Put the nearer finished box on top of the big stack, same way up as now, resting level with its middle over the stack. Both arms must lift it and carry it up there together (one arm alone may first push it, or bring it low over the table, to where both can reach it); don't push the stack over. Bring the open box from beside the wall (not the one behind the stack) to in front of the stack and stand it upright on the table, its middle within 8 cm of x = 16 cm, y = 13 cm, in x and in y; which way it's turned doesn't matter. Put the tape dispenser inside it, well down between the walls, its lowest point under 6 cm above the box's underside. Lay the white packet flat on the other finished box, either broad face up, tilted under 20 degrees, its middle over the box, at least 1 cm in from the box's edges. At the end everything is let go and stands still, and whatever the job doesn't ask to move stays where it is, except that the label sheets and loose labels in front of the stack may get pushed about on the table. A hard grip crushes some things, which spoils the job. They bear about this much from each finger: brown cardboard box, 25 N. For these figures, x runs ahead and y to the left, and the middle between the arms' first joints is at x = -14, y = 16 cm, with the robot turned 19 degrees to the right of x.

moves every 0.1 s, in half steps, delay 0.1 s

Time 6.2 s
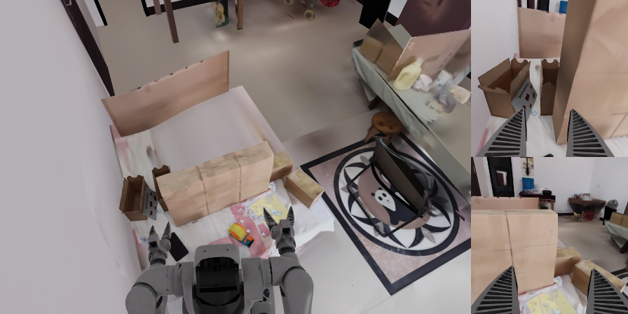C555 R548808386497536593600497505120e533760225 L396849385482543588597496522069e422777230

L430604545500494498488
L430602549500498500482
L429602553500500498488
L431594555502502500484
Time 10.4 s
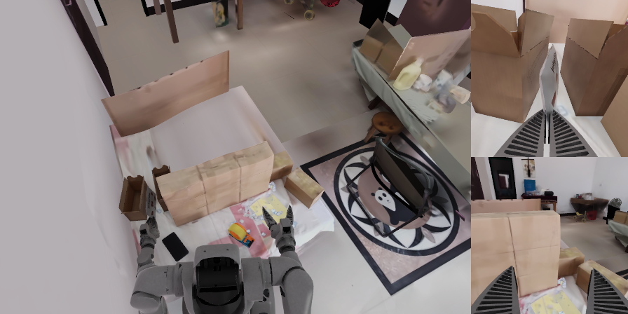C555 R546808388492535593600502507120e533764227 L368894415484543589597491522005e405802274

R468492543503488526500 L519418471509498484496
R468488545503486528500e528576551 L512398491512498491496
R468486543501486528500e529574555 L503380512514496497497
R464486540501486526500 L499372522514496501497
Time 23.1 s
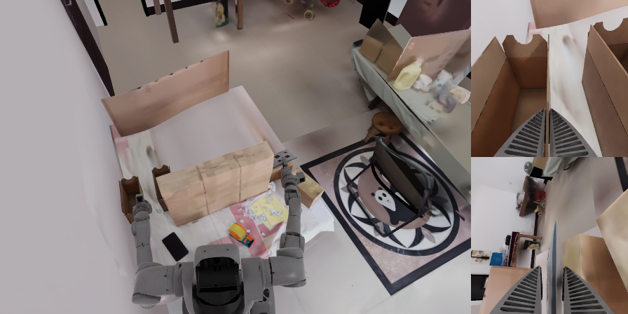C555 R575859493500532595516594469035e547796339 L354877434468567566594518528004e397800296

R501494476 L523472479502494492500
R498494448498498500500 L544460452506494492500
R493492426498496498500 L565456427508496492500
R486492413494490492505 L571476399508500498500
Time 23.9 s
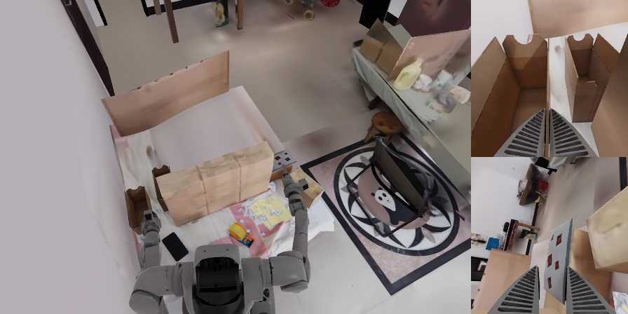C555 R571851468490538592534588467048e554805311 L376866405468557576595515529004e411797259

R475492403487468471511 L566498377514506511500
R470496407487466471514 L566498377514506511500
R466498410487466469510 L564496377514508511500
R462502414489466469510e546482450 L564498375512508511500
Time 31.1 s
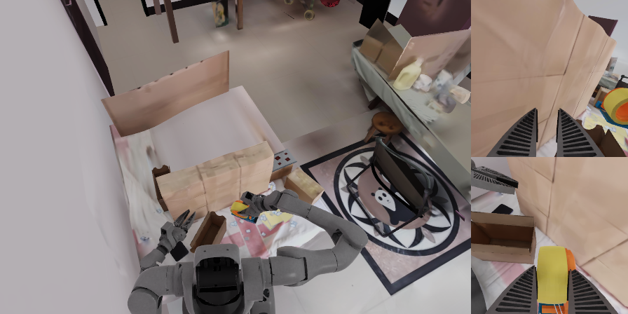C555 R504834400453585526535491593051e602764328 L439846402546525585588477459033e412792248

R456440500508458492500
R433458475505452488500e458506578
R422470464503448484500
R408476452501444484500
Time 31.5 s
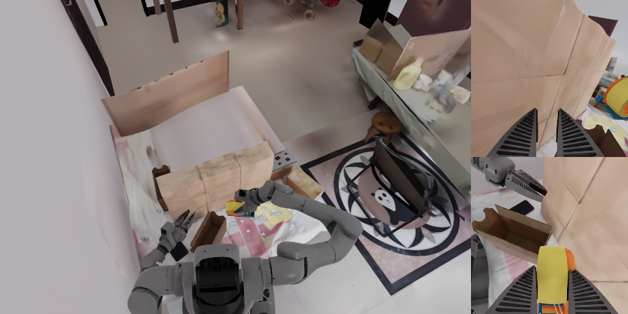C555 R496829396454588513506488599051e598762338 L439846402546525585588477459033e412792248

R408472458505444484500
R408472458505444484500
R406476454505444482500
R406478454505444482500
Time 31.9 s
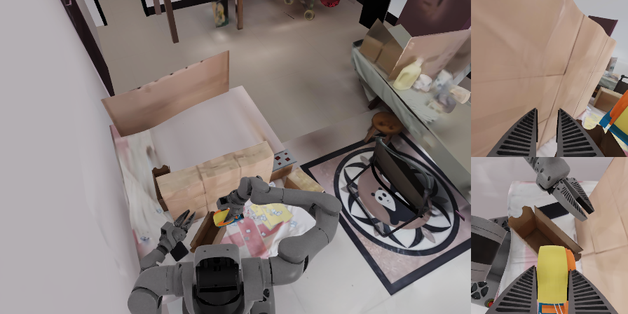C555 R480828384465594496466492594051e583759358 L439846401546525585588477459033e412792248

R406480450503444484500
R412482452503446484500e380428574
R418486452503448484500e379424560
R437482475504464490500
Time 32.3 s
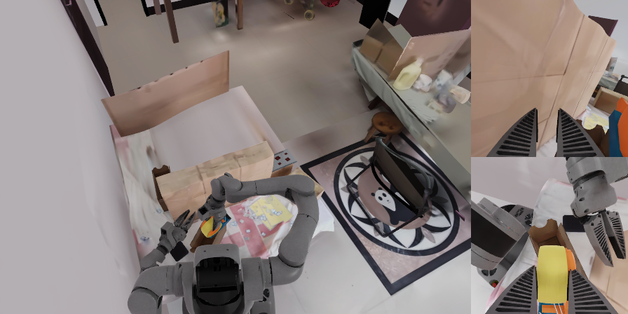C555 R462827372484597484430500571051e560749374 L439846401546525585588477459033e412792248

R459488480502478494500
R483498487500488496500e471472511
R492498496e490478506
R496494504
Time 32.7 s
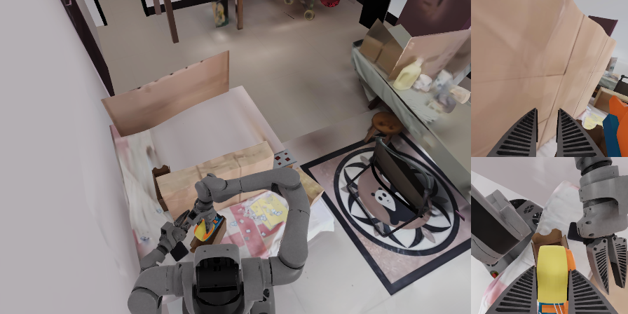C555 R458826369488598483423502564051e550743377 L439846401546525585588477459033e412792248

R498498500
R498498500
R496498502
hold
R500518502496492502500
R502538504494484504500
R508576502488476507500
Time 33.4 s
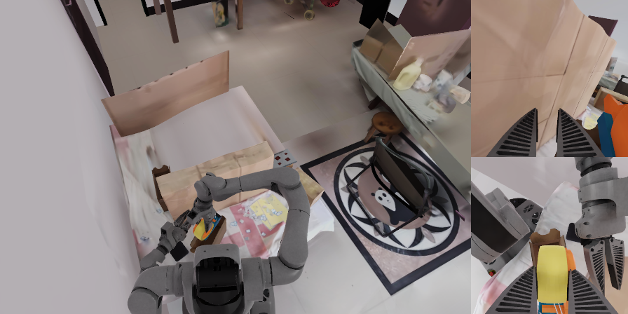C555 R457827370488598482420501560051e550743377 L439846401546525585588477459033e412792248

R506600504484470509500e510532490
R508610502484478507500e500532490
R500596506488486507500
R500596500490492506500
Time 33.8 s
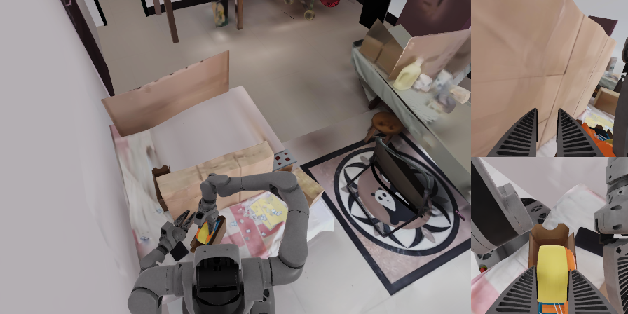C555 R458846372486595471411501546051e551750375 L439846401546525585588477459033e412792248

R502598496490496506500
R502592494490498504500
R504586492492498502500e475538485
R500574492e474528489
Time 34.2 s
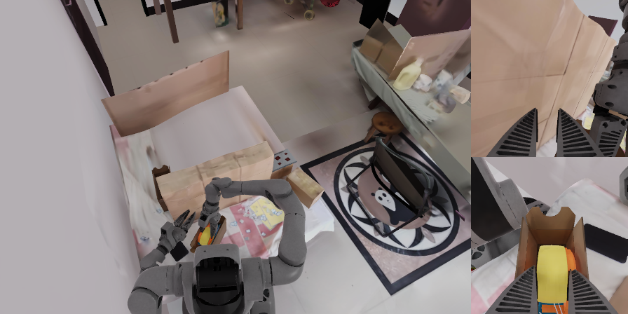C555 R459865373484592465410501543051e548760372 L439846401546525585588477459033e412792248

R496560496
R498548492496498502500
R502538490
R502524492
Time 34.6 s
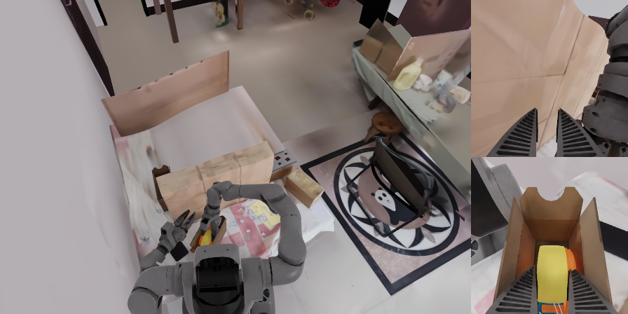C555 R459876374483592464410500543051e543765369 L439846401546525585588477459033e412792248

R500514492
R500508494500500500514e498494504
R502506494500500500507e498492504
hold
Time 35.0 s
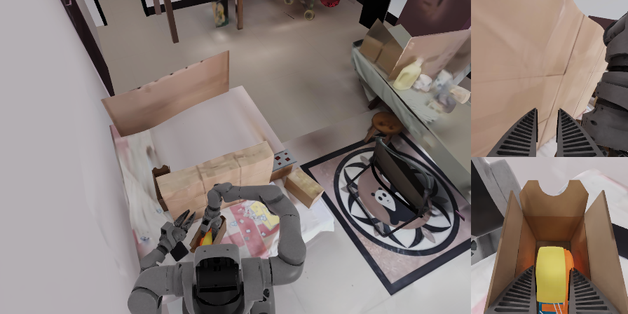C555 R459879373483592463410501543057e543766369 L439846401546525585588477459033e412792248

hold
hold
hold
hold
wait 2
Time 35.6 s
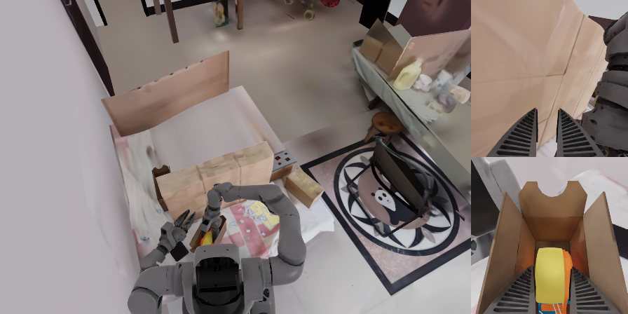C555 R459879373483592463410500543058e543765369 L439846401546525585588477459033e412792248

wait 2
R500478500
R500456500
R504414508
R501380512
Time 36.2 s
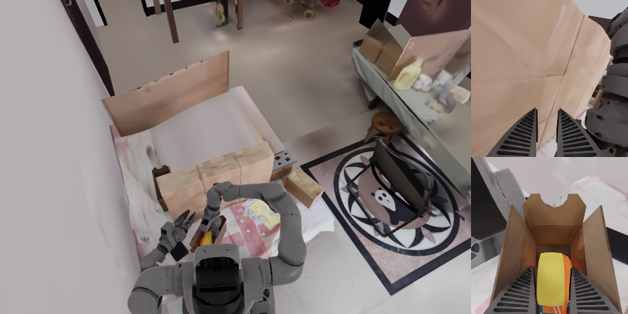C555 R459872371483591462409501542058e545762371 L439846401546525585588477459033e412792248

R509372518502504500500
R517378523504506498500
R546410542504520498500
R573440557506532498500
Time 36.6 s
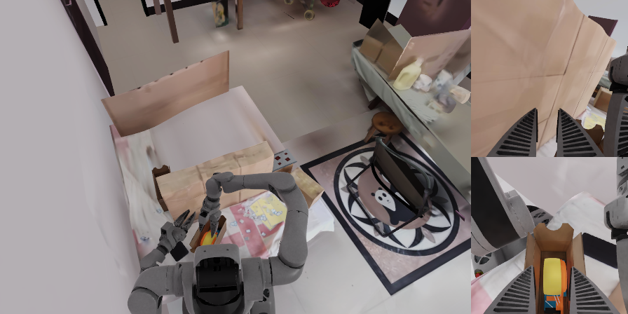C555 R461849372482591463411501545058e554749375 L439846401546525585588477459033e412792248

R601470573506542498500e615452475
R614486579506548498500e620464460
R620488586508550500500
R622492582506550500500
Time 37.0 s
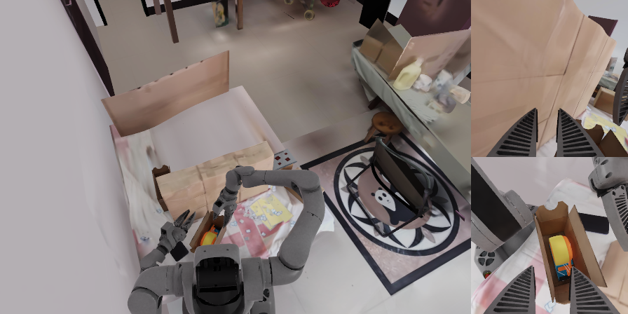C555 R482843386472593474430498571058e577740368 L439846401546525585588477459033e412792248

R623494578506550498500
R623496576506550498500
R623500572504550498500e572512423
R625504570504550498500e562518423
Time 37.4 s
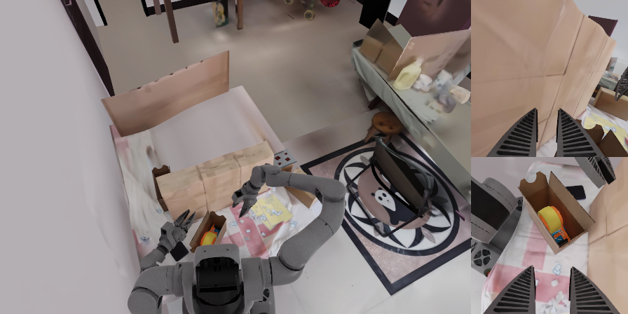C555 R505841402466593489457495590058e594739355 L439846401546525585588477459033e412792248

R629516558502550498509
R629516560504550500509
R631516560504548500514
R631520558504548498510
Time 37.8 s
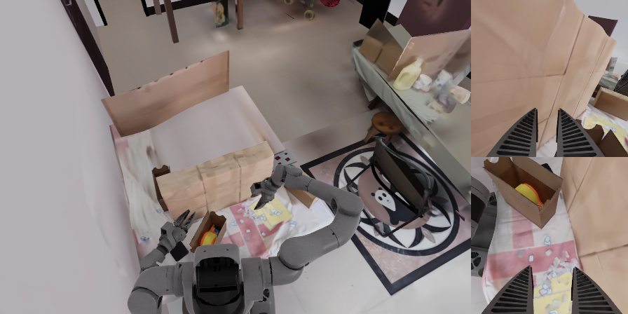C555 R530844413464593503489493599070e603741342 L439846401546525585588477459033e412792248

R632524556504548498514
R634524552502548500510
R634526548502546500514
R634526546504546500510e510520466
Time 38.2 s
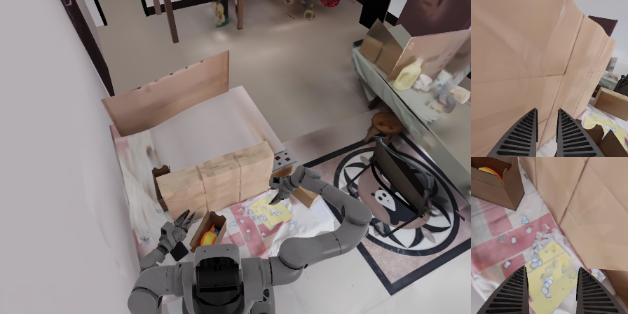C555 R555849424467593516522491597088e607743333 L439846401546525585588477459033e412792248

R634524540504546502513e510522466
R641544517500546504510
R641538519502544504511
R637526526504544504507
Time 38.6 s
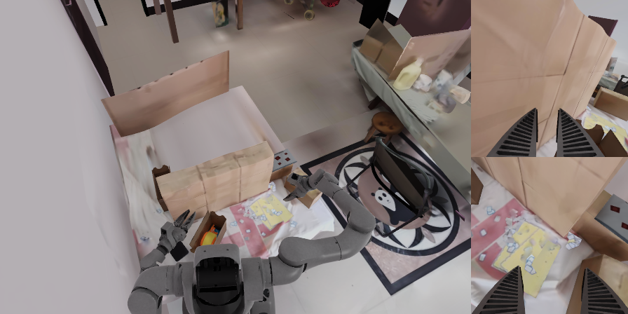C555 R577853431471592528548489587102e608745329 L439846401546525585588477459033e412792248

R637524524506544506509
R639524521508542506507
R633524514506538506509
R622524512506536506506
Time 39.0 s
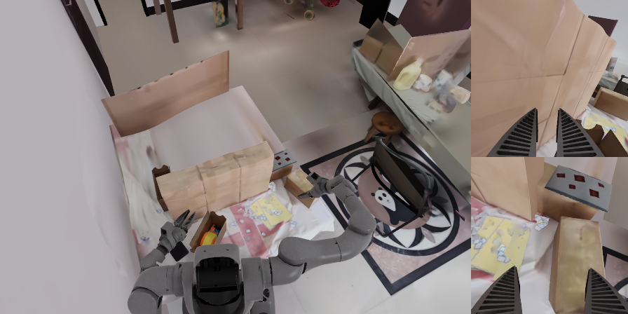C555 R603858436476589540573489568113e608748326 L439846401546525585588477459033e412792248

R584518508504526504505
R556512503502516502500
R524504503502506502500
R508502500
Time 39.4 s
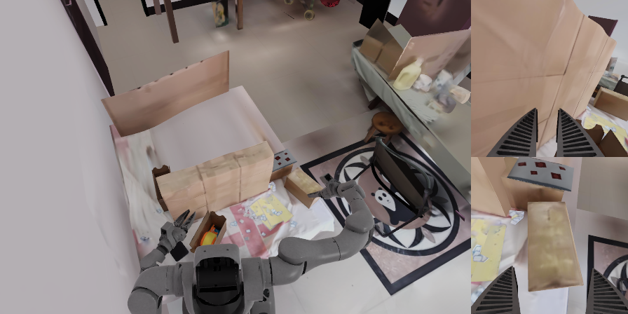C555 R619861438480587546583490555119e607750327 L439846401546525585588477459033e412792248

hold
hold
hold
R500510508
R499520514
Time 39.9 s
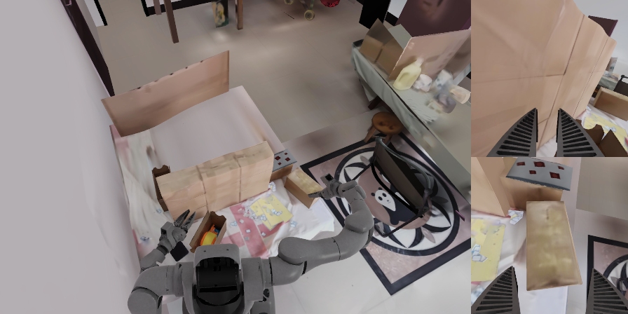C555 R619861438480587546583490555119e607751328 L439846401546525585588477459033e412792248

R491540524
R485556531
R481560531
R481556527
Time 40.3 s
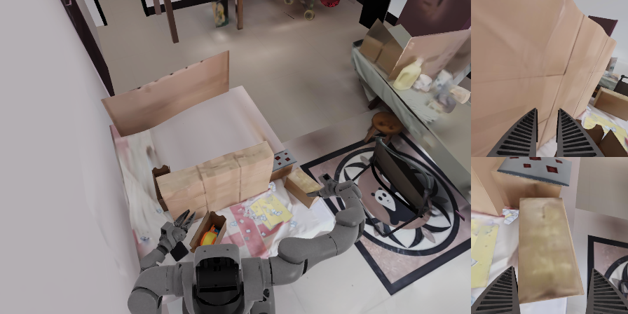C555 R619869444480586546583490554119e603757334 L439846401546525585588477459033e412792248

R480538507500508500500
R474522491500514500500
R479506469498524500500
R478498459498530500500
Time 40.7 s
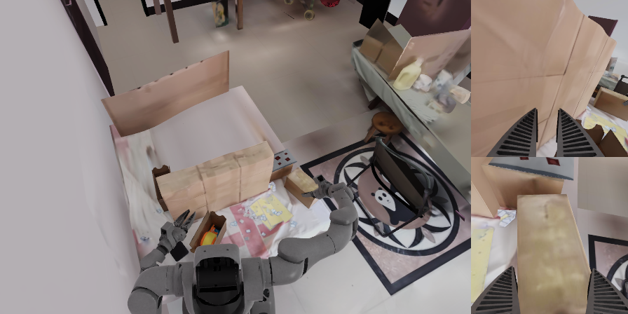C555 R613875445485586549588489546120e602759334 L439846401546525585588477459033e412792248

R474496453496532500500
R474498455496534500500
R479492471494526500500
R485486483492516502500
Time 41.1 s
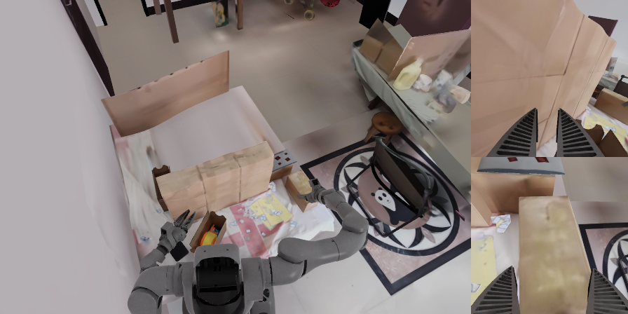C555 R608875439495586550596490527120e606754327 L439846401546525585588477459033e412792248

R489482516488500503500
R494480542482488503500
R485484561482484503500
R475490569482484505500
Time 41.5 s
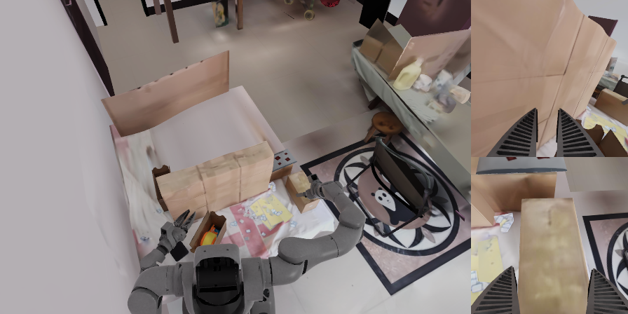C555 R605872443491592539595496530120e601755337 L439846401546525585588477459033e412792248

R478496553486488503500e426530591
R480498537492494502500
R490510506494498502500
R498506498
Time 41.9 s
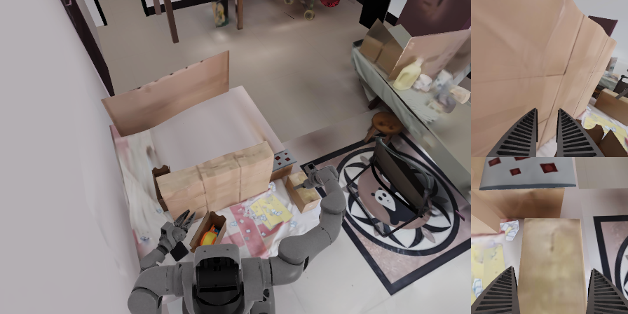C555 R602871451487594532593501536120e591759351 L439846401546525585588477459033e412792248

R504504496
R504502496
R504502496
R502502496
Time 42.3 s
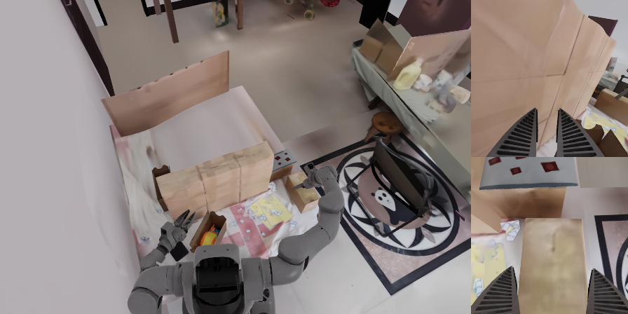C555 R602871451487594532593501536120e590759352 L439846401546525585588477459033e412792248

R502500496
R504500498
hold
hold
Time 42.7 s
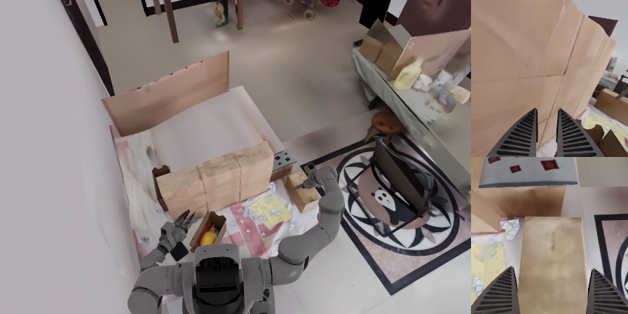C555 R602871451487594531593501536120e590759352 L439846401546525585588477459033e412792248

hold
hold
R498508502
R500516506
R500520506
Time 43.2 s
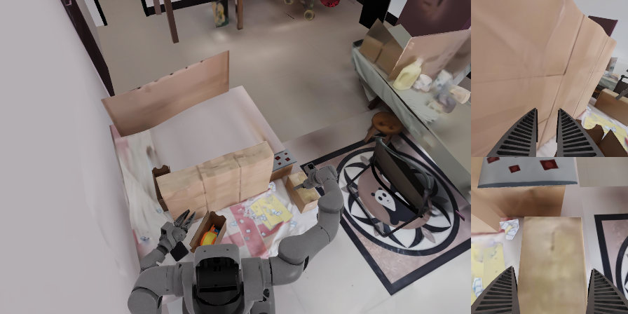C555 R602872451487594531593501536120e589760352 L439846401546525585588477459033e412792248

R496520506
R496516504
R498510502
R500506500500498500495
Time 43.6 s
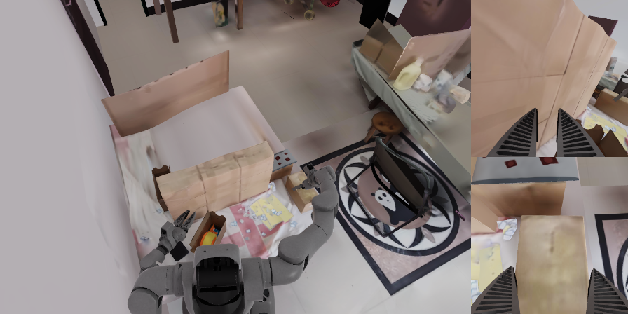C555 R602875452487594531593501536120e585762354 L439846401546525585588477459033e412792248

R500504500500498500495
R500502502500500500493
R500500500500500500493
R500502500500500500493
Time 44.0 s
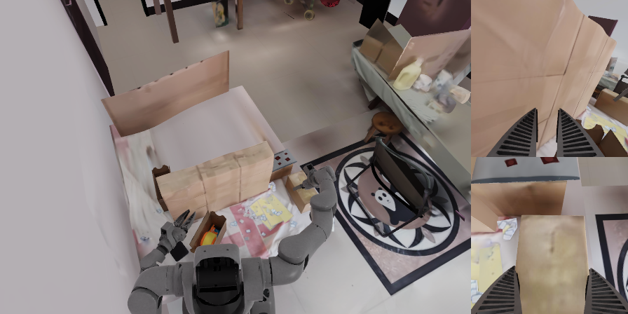C555 R602875452487594531593501536111e583763355 L439846401546525585588477459033e412792248

R504500500500500498493
R502500500500500498493
R502500498500500500493
R502500498500500500493
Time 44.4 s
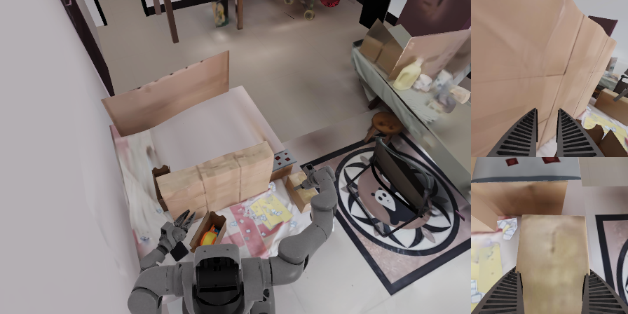C555 R602876452487594531593500537103e584763355 L439846401546525585588477459033e412792248

R502500500500500500495
R500500500500500500495
R498500502500500500507
hold
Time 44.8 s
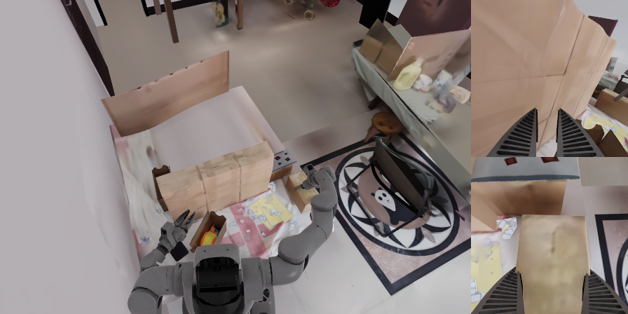C555 R602876452487594531593501537103e584763355 L439846401546525585588477459033e412792248

hold
hold
R500496500 L522498507498504502500
R502492498 L543494512496508504500
R493478486500490500500 L585490524490518508508
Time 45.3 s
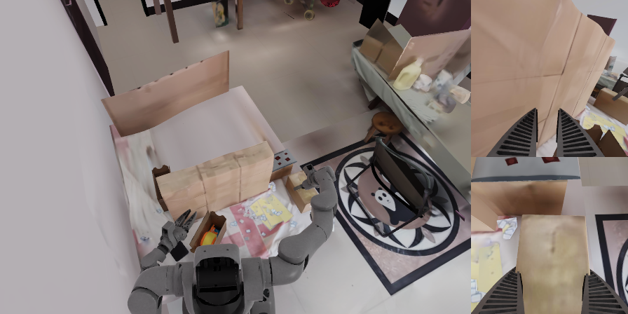C555 R602875452487594531593501537103e586762353 L443845402548526584588478457033e411793251

R487466477500480500500 L615488533487524511508
R477468471500470500500 L624480540487526513509
R461476470502462500500 L622480540487526513506
R449484472502456502500 L618482542489526516509
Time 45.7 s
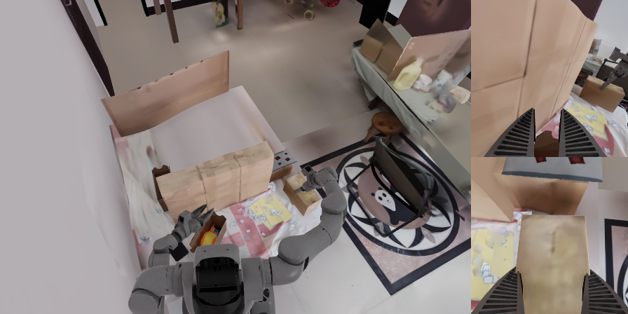C555 R596871445482595527583500556103e593757349 L470844408560539570580479443044e407798264

R447488472502454502500 L614486543489526516507
R445490471502452502500 L604492543493528518508
R443490471502452502500 L594498542499528520506
R443490471502452502500 L586510538503530522508
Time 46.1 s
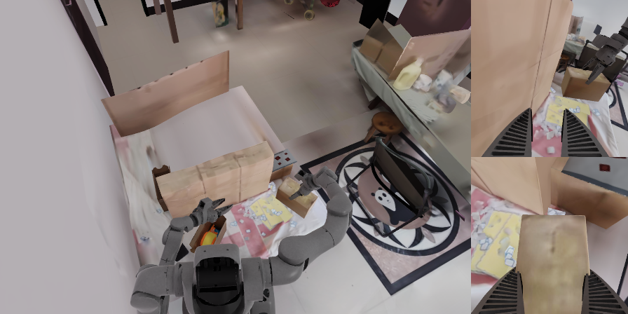C555 R587871438474595520563501578103e597755345 L491843413567549556570483431053e405803287

R441490469502452502500 L582514536505530522506
R443492469502452502500 L570524535509532524500
R443492469502454502500e496510500 L565530533511532525500
R445496471500456500500e494512502 L555536533517534525500
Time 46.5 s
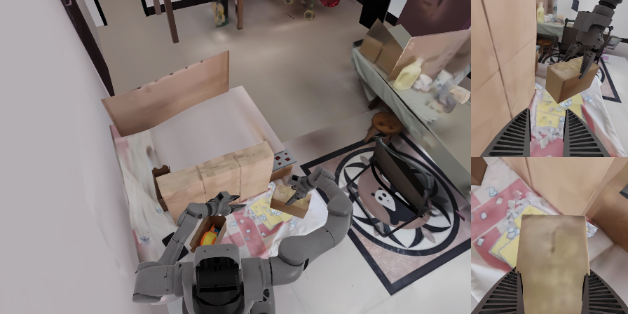C555 R575869431468594510528500596103e597755345 L511850417570559540551497414058e405800314

R452508464498460500500 L551540530521536525500
R457510472500466502500 L541550528525538527500
R465510478500472502500 L537554526527538527500
R475516483500480500500 L529554523527536525500
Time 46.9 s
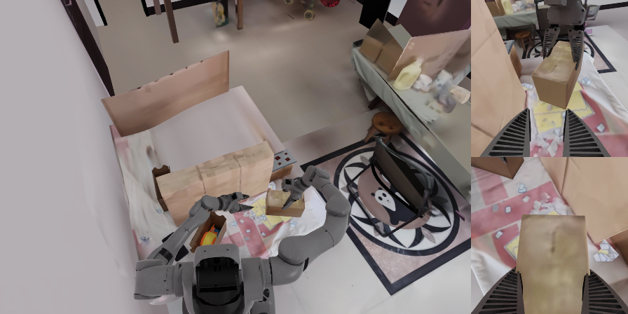C555 R567871425467594501504501600103e596756346 L522862420568567531524519405058e407794331

R481518487500484500500 L527552521527536523500
R488514491500490500500 L521536517519526517500
R492510496 L513518513514516511500
R496504498500498500518 L508506508508508504500
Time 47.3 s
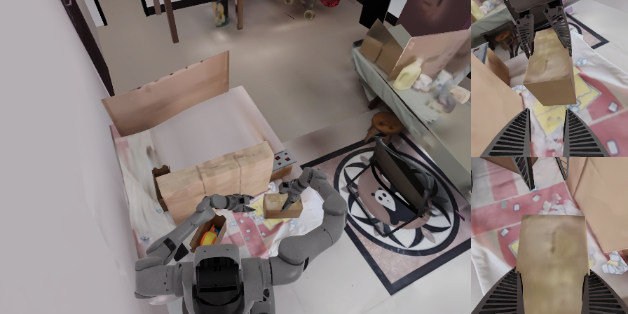C555 R565873423467594499497500600103e594758347 L526870422565571527504533406058e410790339

R498502500500498500518 L504500504
R500500500500498500510 L502498504
L502498502
hold
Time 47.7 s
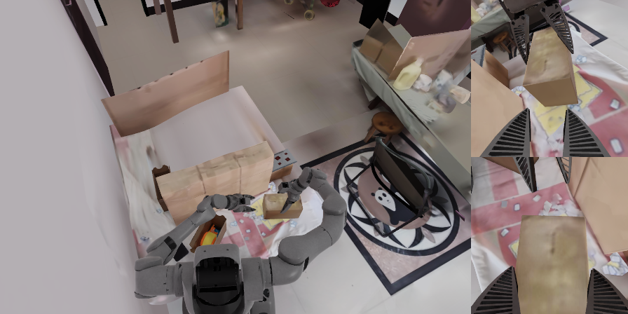C555 R565874423467594498496500600119e594758347 L526871422564571527501535406058e410789340

hold
hold
R502496500
R504488500
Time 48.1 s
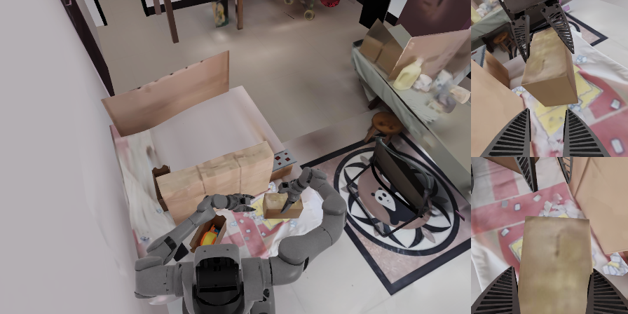C555 R565874423467594498496501600119e595757347 L526871422564571528501535406058e410789340

R514460501
R524436503
R528434507
R526440509
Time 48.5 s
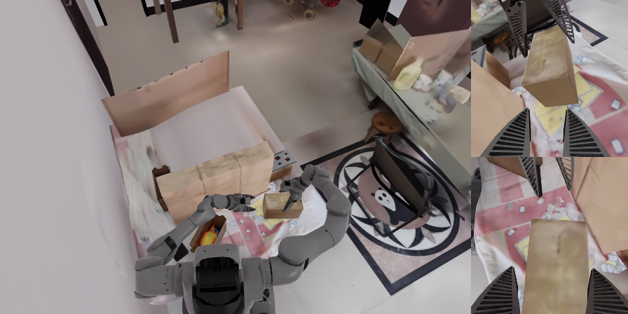C555 R567866422467594497495501600119e597754346 L526871422564571528501535406058e410789340

R516464509
R506484510
R502494506
R502494506
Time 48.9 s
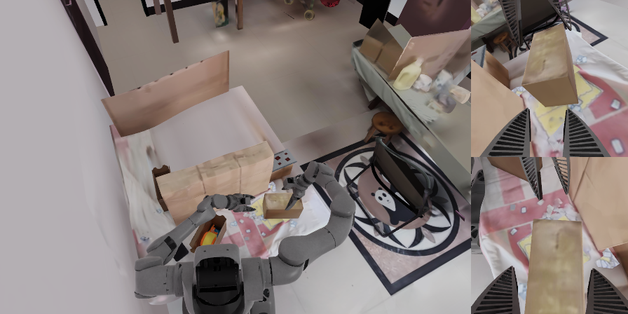C555 R569861423467594497496501600119e599752345 L526871422564571528501535406058e410789340

R500494506
R500494506
R502496504
hold
hold
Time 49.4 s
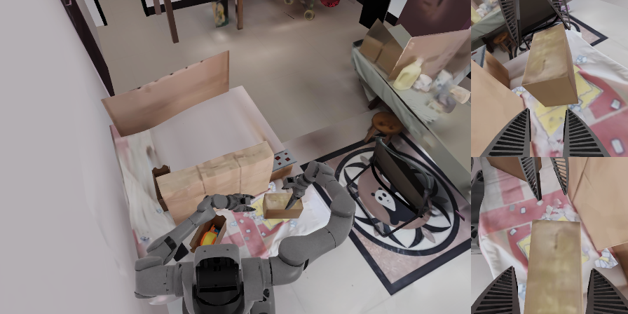C555 R569860423467594498496501600119e599752344 L526871422564571528501535406058e411789341

hold
R522500505506502500495 L504504502
R544500508512502501495 L508508502
R584502512522500503484 L516518505
R615504517530500501487 L524528507
R630508512532502501482 L528530507
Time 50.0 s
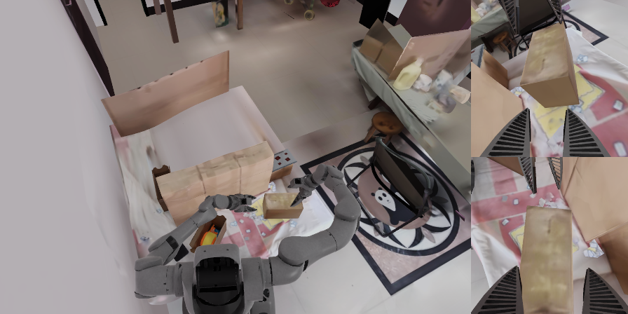C555 R582859427466594510496488599103e602752340 L528874423564571528501535406058e413789342

R624508512532502501487 L528530507
R598526503536502500484 L528528509
R568542495542502500490 L526526507
R529564475546500502489 L526520507
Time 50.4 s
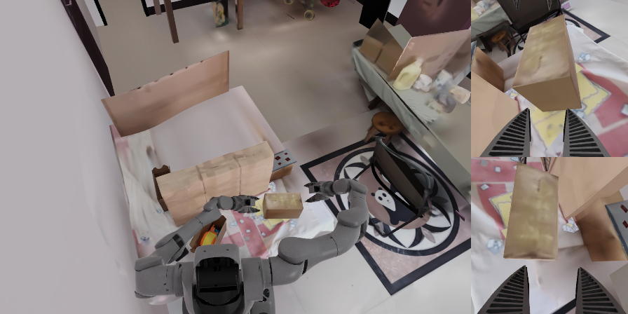C555 R605862433466585541499457590076e604756330 L534881425564571528501535406058e421789344

R502582460546500500493 L524518505500502500500
R478588455546500500489e501546436 L524514505
R474588457548500500493e484568449 L522508505
R470582453534500502500 L522504501
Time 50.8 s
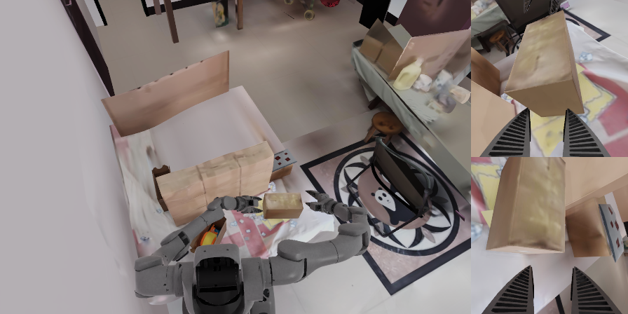C555 R605874430467566567498429570061e605763321 L538884426564572527500535406058e426787347

R462566460524500501500 L520502501
R463538476510500500500 L518500501
R469520483 L516498501
R482506491 L512498501
